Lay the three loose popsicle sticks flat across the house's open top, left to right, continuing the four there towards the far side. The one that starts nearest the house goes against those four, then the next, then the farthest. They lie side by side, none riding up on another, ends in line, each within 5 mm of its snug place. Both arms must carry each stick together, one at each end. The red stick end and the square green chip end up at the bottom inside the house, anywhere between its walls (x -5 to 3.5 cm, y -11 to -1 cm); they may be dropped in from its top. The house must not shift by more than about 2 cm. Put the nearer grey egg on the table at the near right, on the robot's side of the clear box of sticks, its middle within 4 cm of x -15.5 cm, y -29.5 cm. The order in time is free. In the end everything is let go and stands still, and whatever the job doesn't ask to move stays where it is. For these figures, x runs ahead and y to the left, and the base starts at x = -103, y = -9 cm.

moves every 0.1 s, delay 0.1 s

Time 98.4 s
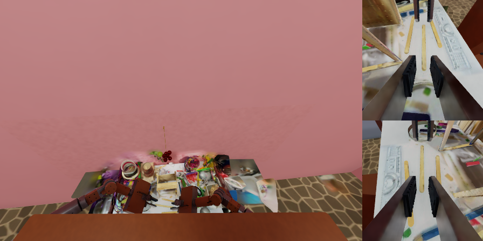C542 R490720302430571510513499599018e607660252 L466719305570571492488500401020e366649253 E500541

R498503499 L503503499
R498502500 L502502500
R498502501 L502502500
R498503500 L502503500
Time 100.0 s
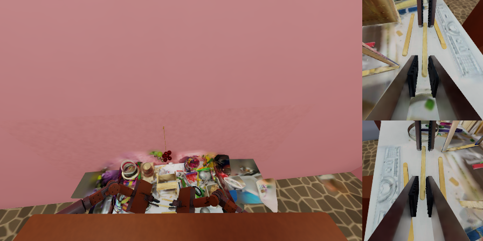C542 R487722302429570509513500599009e604660251 L469722305570571492488500401013e368651253 E500541

R500501501500501500495 L500502499500500500495
R500502500500500500495 L499503498500500500495
R499501500500500500495 L499502498500500500495
R500501500500500500495 L500501499500500500495
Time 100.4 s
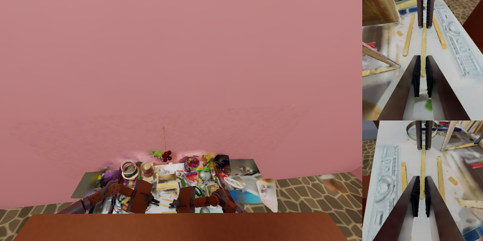C542 R487722302429570510513499599007e604660251 L469722305570571492489501401007e368651253 E500541

R500500500500500500506 L500501499500500500495
L500502499500500500506
hold
hold
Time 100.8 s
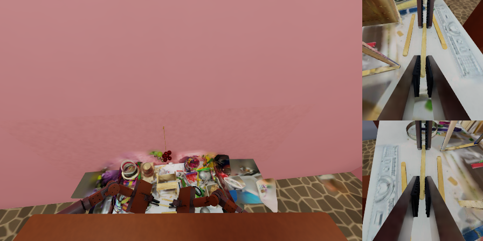C542 R487722303429570510513499599007e604660252 L469722305571571493489501401007e368651252 E500541

hold
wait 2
R502495501500499500500 L501495499
R503489501500497499500 L502489499500498500500
R503487503500497499500 L502488499500497499500
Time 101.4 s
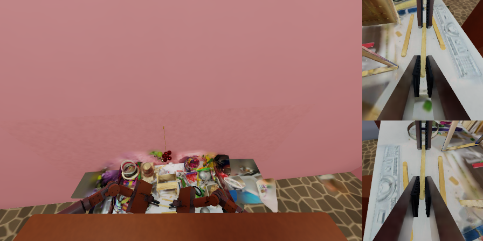C542 R487722302429570508512500599007e604660252 L469721304570571492489500401007e368651252 E500541

R502491503 L502492499
R503491503501497500500 L503492499500496499500
R505489503500495499500 L505490499500494499500
R506488504500494498500 L505490498499494499500
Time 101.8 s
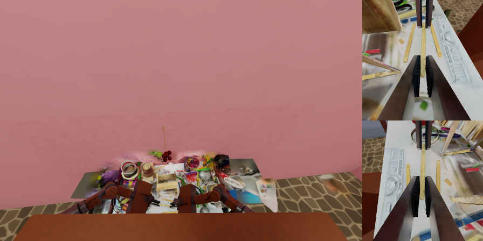C542 R489717302430571505507500600007e606659255 L470717304571570496494500400007e368651249 E500541

R504492504500496499500 L504494499499496499500
R503492504501497500500 L504493499500497499500
R505489504500495499500 L505490499500495499500
R506488504500494499500 L506490498500494498500
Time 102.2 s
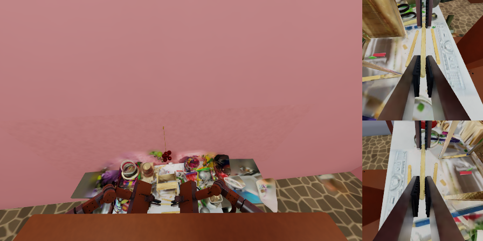C542 R491713303431572500500500600007e607658260 L472713304572569501501500400007e368652244 E500541

R503492504501496499500e499499506 L504493499500497499500
R502492503 L502493499500498500500
R502488503500498500500 L502489500500497499500
R503486504500497500500 L503488500499497499500
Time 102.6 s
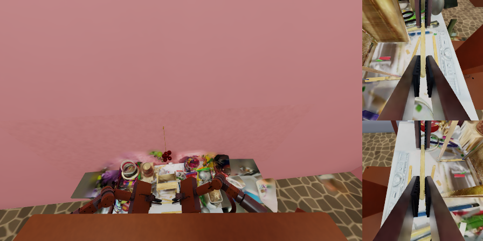C542 R492709305432573496494499600007e608657264 L474709303573568505506500400007e369653241 E500541

R502492504 L502493501
R500492502 L501493501
R500488502 L500489501
R500486503 L500486502
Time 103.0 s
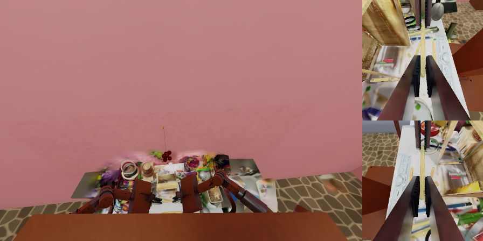C542 R493704305432573495492500600007e608656266 L475705304574568506508499400007e369653240 E500541

R500491502 L500492501
R500491502 L500493501
R500488502 L500488502
R499487502 L500487502
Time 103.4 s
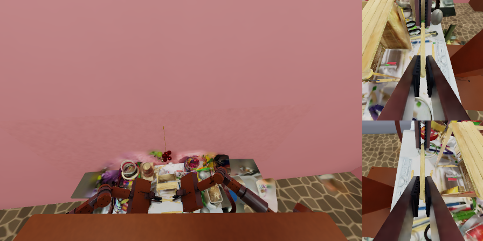C542 R493700306432574495492500600007e608655268 L475700304574567506509499400007e369653240 E500541

R499492502 L500493501
R500492501 L500492501
R500488502 L500488502
R500486503 L500487503
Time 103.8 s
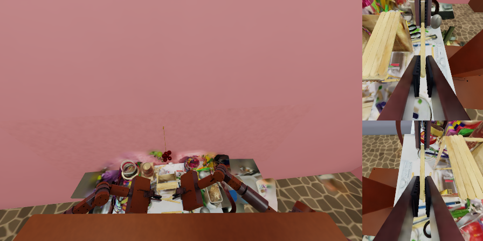C542 R493695306432573495492500600007e608655270 L475696305574568506509499400007e369652242 E500541

R500492502 L500493501
R500493503 L500493503
R499489505 L499489505
R499488506 L499489506
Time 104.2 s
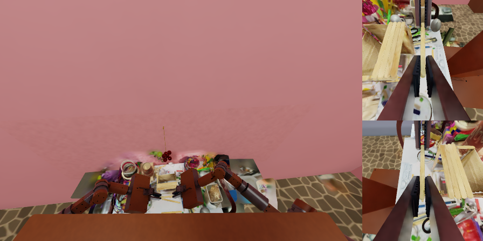C542 R493691307432573495492500600007e608654272 L474692306574568506509499400007e368652244 E500541

R499490508 L500491508
R499492511 L500492511
R500492512 L499492512
R499494512 L499494512
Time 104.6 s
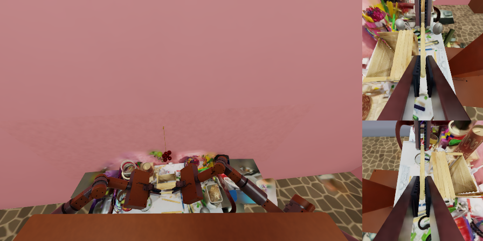C542 R492686311432573495492499600007e607653276 L474687310573568506509500400007e368651248 E500541

R499496513 L499496513
R499497513 L499497513
R499499514 L499499513
R499500512 L499501512
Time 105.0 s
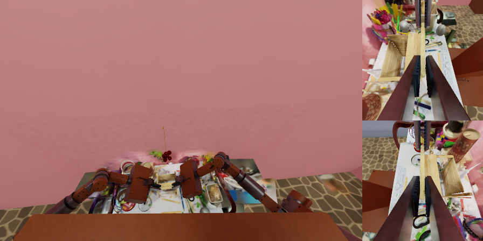C542 R492685317432573495492499600007e605651279 L474686315573568506509500400007e368651253 E500541

R499501511 L499501512
R499501509 L499501510
R500501508 L499502509
R500502508 L499503508
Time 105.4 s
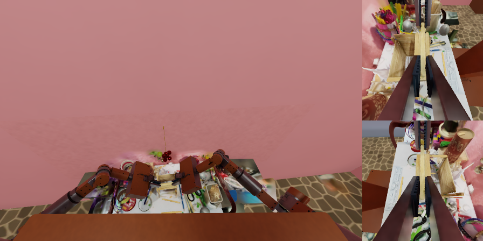C542 R492685321432573495492499600007e604650282 L473686319573568506509500400007e369650256 E500541

R499502507 L499502507
R499502506 L500502506
R500502506 L500502506
R500502505 L499502505
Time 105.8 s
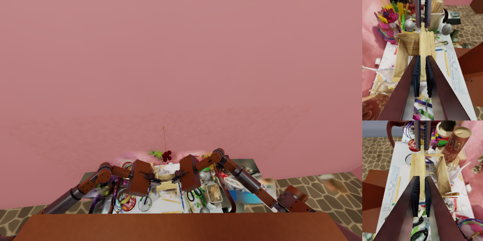C542 R491686324432573495492499600007e603649283 L473687322573568506509500400007e369650258 E500541

R499501504 L499502504
R499501503 L500502504
R500502503 L500502503
R500502504 L500502503
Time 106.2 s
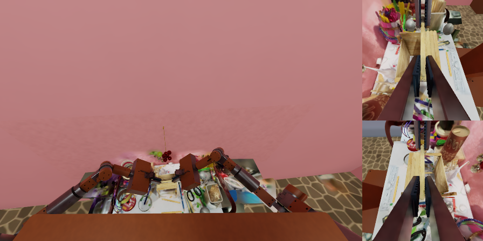C542 R491687325432573495492499600007e603649284 L473687324574568506509499400007e369649260 E500541

R500502504 L500503504
R499502503 L500503504
R499502503 L499502503
R500502504 L499502503
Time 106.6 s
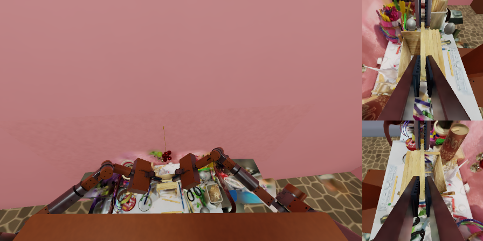C542 R491687327432573495492500600007e602649284 L473688325574567506509499400007e370649261 E500541

R500502504 L500503504
R500502503 L500502504
R500502503 L500502503
R500502503 L500502503
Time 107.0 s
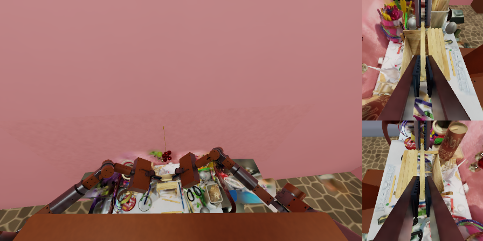C542 R491688328432573495492500600007e602649285 L473689327574567506509499400007e370649262 E500541

R500501502 L499501502
hold
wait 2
R499502501 L500502501
R498503501 L500503501
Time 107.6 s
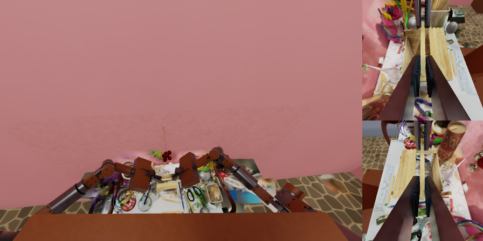C542 R491689329432573495492500600007e602648285 L473690327574567506509500400007e370649262 E500541

R499503501 L499503501
R499503501 L498503501
R499504501 L498504501
R499504501 L499503501
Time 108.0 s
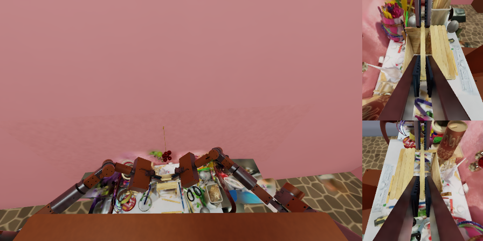C542 R491690330432573495492499600007e601648285 L472691328573568506509500400007e370649262 E500541

R499502501
hold
hold
hold
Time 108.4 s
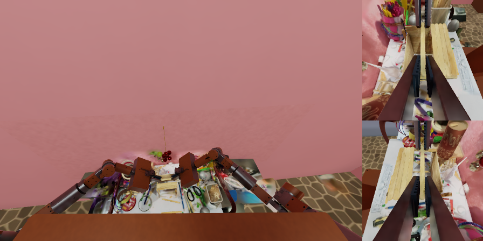C542 R490690330432573495492500600007e601648285 L472691328573568506509500400007e370649262 E500541

R500501500500500500514 L500501500500500500514
R500501500500500500511 L500501500500500500512
L500500500500500500506
hold
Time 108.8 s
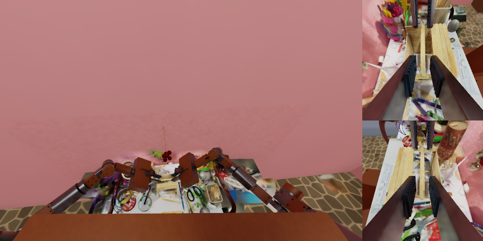C542 R490691330432573495492500600018e601648285 L472691328573568506509500400020e370649262 E500541

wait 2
R500496500 L500496500
R501491500 L500492500
R504494497499500499500 L496495496
R508498493 L493499491
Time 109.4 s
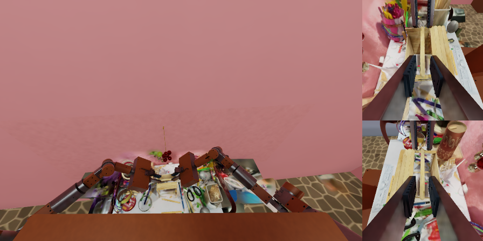C542 R491689330432574495492500600018e601648286 L472690328573568506509500400020e370649262 E500541

R510500492498500500500 L491501489499501501500
R507500495 L494501492
R506502495 L495503493
R509503492498501500500 L494504490
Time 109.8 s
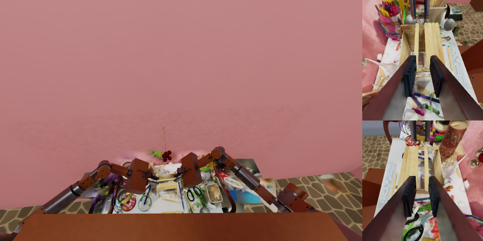C542 R494688328433574494492501600018e604648285 L469690324573568505508499400020e367648260 E500541

R510504491 L492505488499500501500
R506503494 L495503493
R506504494499501500500 L496504493
R508506492499502500500 L495506490
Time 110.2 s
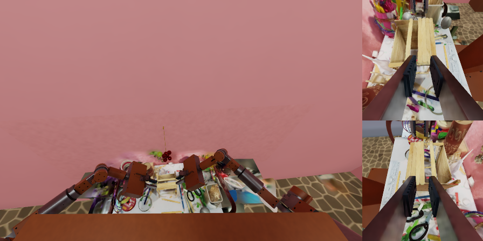C542 R497689325433574493493503600018e607649282 L467691320573569504508498400020e364648256 E500541

R508507491 L494508488
R505504494499501501500 L496505493
R505505495500502501500 L497506493500499501500
R506508493500503500500 L497508490
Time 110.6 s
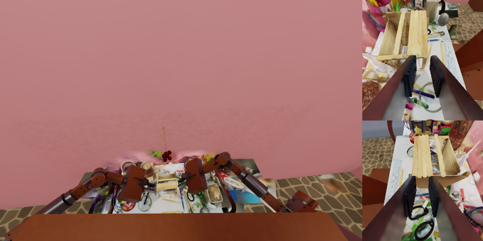C542 R500691321432573494495504600018e610651278 L465693317572569505508498400020e362648252 E500541

R507510490499503500500 L496509488
R504506494 L497506493
R503507494500502501500 L499507493
R503510492501503501500 L499509492
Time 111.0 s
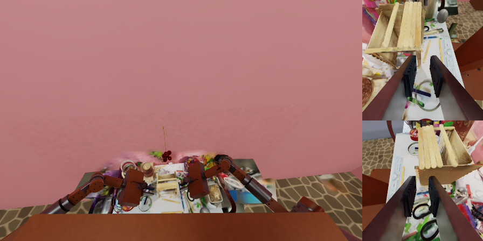C542 R502694319431573496498504600018e613653273 L463696313572569505509498400020e362648248 E500541

R505512491500503500500 L499511491
R503508493 L499508494
R502507494500502501500 L501507494
R502510493501503501500 L502509493500500501500
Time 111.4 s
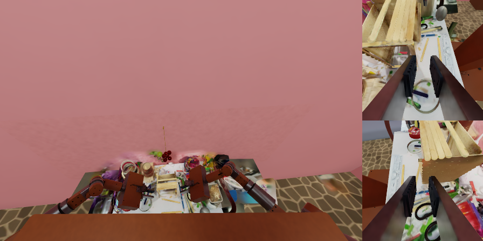C542 R503698316431572499502503600018e615654268 L463699311572569505509498400020e361648245 E500541

R504513492500503500500 L502511492
R502508494 L502507495
R501508494500502500500 L503507496
R501511493501504501500 L504510496
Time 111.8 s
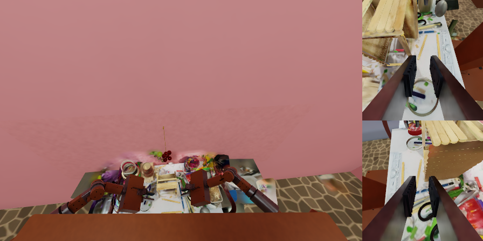C542 R504702314430572502506503600018e616655262 L464702308571570505509498400020e362649243 E500541

R502512492501504501500 L505511495
R502508494 L504507496500501501500
R501508494500502500500 L504507497
R501510494501503500500 L506508499
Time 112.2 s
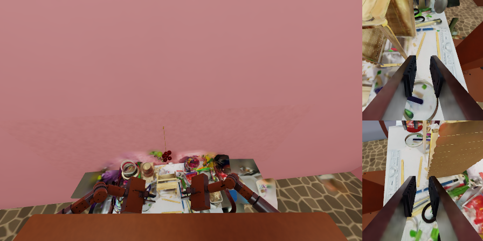C542 R505706311430571506510501599018e617657257 L465706307571570505509499400020e364650241 E500541

R501511493500503500500 L506509499
R501510494500503500500 L505508498501499500500
R501509495500503501500 L505507499
R500508495 L505507499
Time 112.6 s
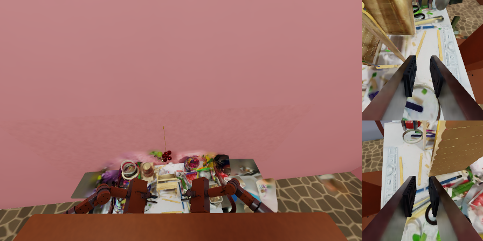C542 R505709309430571510515500599018e618657252 L467710306571571506509499400020e367652241 E500541

R500507495500502500500 L505506500
R500506496 L504505500
R500506496500501500500 L504505500
R500505497501501500500 L504505500
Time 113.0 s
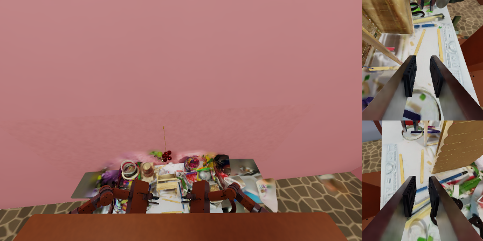C542 R505712307430570512517500598018e618658249 L469712306571571506509499400020e369653240 E500541

R500504498 L503504500
R499504499 L502503500
R498504500 L503503500
R498504499 L503503500
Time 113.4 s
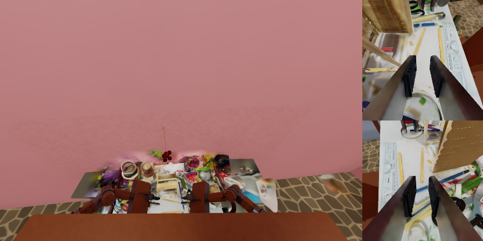C542 R505714307430570513518499598018e618658247 L470714306571571506509499400020e370653240 E500541

R498503500500501500500 L503503500
R498504500 L502504500
R498504499 L502504500
R497503500 L503503501
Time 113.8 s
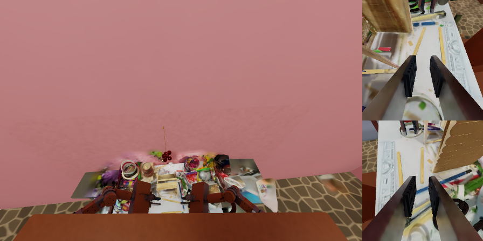C542 R504715307430570514519499598018e617658247 L471715306571571506509499400020e371654240 E500541

R497503500 L503503501
R498503500 L503503500
R498504500 L503503500
R498504500 L503503500
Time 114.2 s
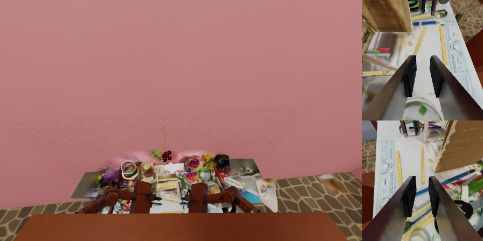C542 R503717307430570514519499598018e616659247 L473716306571571506509499400020e372654241 E500541

R499502499 L501502500
hold
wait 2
R497503501
R494505501
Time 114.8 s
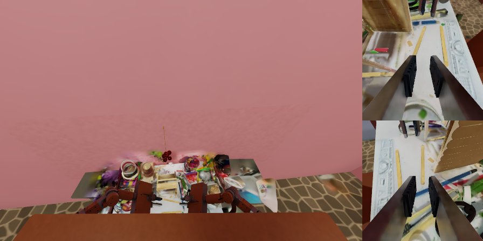C542 R503718307430570514519499598018e615659247 L473717306571571506509499400020e373654241 E500541

R495504500
R496504501
R496505501
R496505500
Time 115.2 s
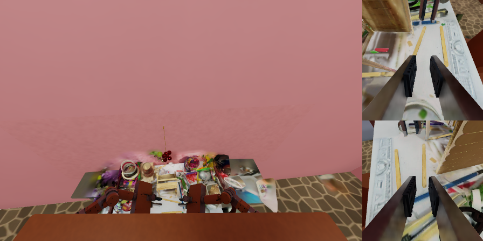C542 R501720307430570514519500598018e613659247 L473717306571571506509499400020e373654241 E500541

R497504500
R497504500
R497504501
R497504501
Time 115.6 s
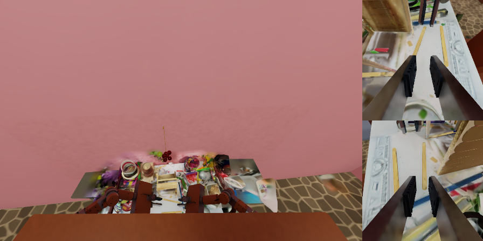C542 R499721307430570514519500598018e612660248 L473717306571571506509499400020e373654241 E500541

R498503500
R498503500
R498503500
R498503500
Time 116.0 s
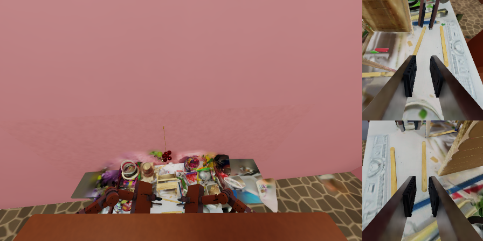C542 R498722307430570514519500598018e611660248 L473717306571571506509499400020e373654241 E500541

R499503500
R499503500
R499502500500501500495
R500502500500501500495
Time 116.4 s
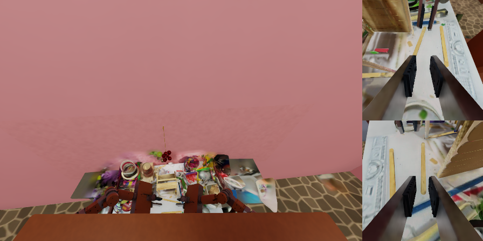C542 R498722308430570514519500598017e610660248 L473717306571571506509499400020e373654241 E500541

R501503499500500500493
R500500500500500500494
R501501500500500500495 B500500506
R501501500500500500495
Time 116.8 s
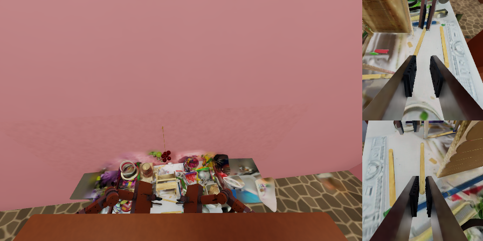C542 R497722308430570514519500598008e610660248 L473717306571571506510499400020e373654241 E500541

R501501500500500499495
R500501500500500500495
R500501500500500500495
R500501501500496500506
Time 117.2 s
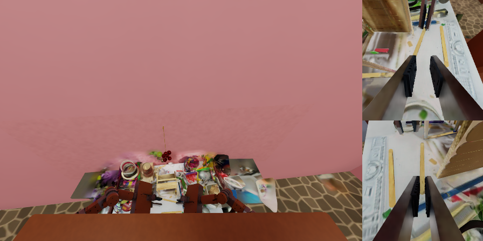C542 R497722308430570514520500598007e610660249 L473717306571571506509499400020e373654241 E500541

R500500502500492500500
R501500502500489499500
R501500503500487500500
R502501505501487500500
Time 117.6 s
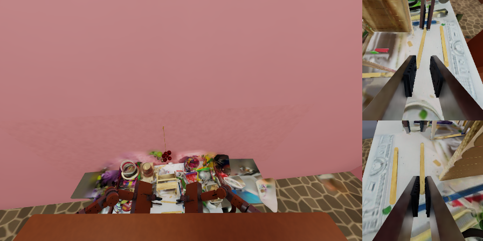C542 R497722307428570504506500600007e610659255 L473717306571571506509499400020e373654241 E500541

R501501503501487500500
R500501502500493500500
R501501502
R501501500
